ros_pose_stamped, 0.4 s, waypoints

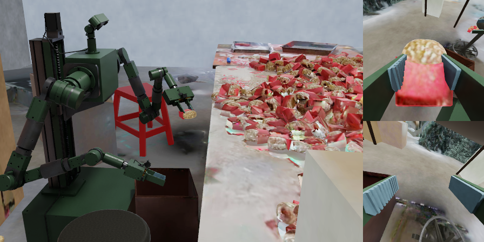R 387 -393 -206, 93 1 -37, 13 -94 30, 86. L 450 98 -79, 51 -60 -61, -76 -65 0, 46. Camera 610 -1712 537, -10 93 -34, 99 11 0
right_pose: {position: {x: 0.3868, y: -0.3929, z: -0.2058}, orientation: {x: 0.816, y: 0.142, z: 0.553, w: 0.090}}
right_gripper: {position: 0.0860}
left_pose: {position: {x: 0.4496, y: 0.0983, z: -0.0795}, orientation: {x: 0.814, y: -0.379, z: 0.400, w: 0.184}}
left_gripper: {position: 0.0465}

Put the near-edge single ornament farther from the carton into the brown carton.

left_pose: {position: {x: 0.4217, y: 0.0077, z: -0.2029}, orientation: {x: 0.815, y: -0.380, z: 0.396, w: 0.184}}
left_gripper: {position: 0.0013}
